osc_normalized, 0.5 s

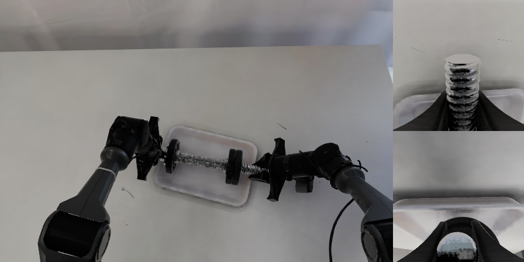R 389 -113 52, 15 63 -76, -97 22 -1, 24. L 449 160 60, 21 -7 -97, 95 -20 22, 25. Camera 68 32 953, 45 1 -89, -2 -100 -2

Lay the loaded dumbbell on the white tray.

[-0.033, -0.066, -0.334, -0.094, 0.087, -0.044, -0.28, -0.128, 0.042, -0.294, 0.056, 0.198, -0.006, -0.29]
